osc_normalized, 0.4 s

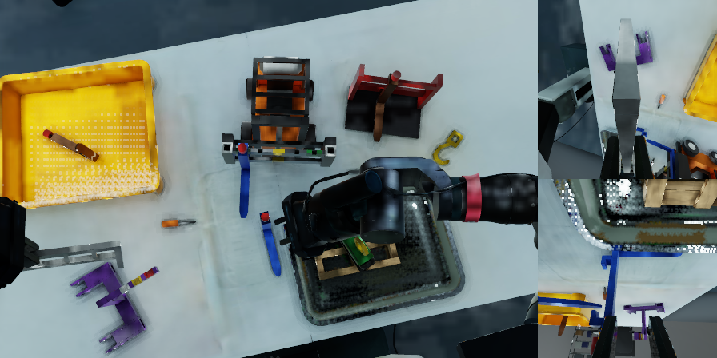R 245 -21 123, -2 61 -79, -100 -4 -1, 29. L 267 365 325, -28 -18 -94, 96 4 -29, 10. Camera 172 24 992, 20 -4 -98, -19 -98 0

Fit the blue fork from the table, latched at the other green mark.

[-0.019, 0.014, 0.004, -0.010, -0.013, 0.031, -0.27, 0.000, 0.000, 0.000, 0.000, 0.000, 0.000, 1.00]
